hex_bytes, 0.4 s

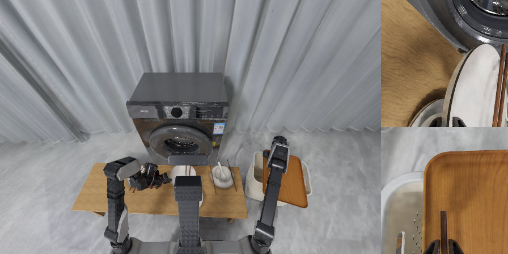R 538 990 534, 6 98 17, 95 0 -32, 3. L -162 950 371, 64 71 28, 65 -70 29, 5. Camera 1393, -2 75 66, 100 3 0

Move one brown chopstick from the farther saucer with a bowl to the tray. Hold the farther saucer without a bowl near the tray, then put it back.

800800800800800800FFF800800800800800800FFF
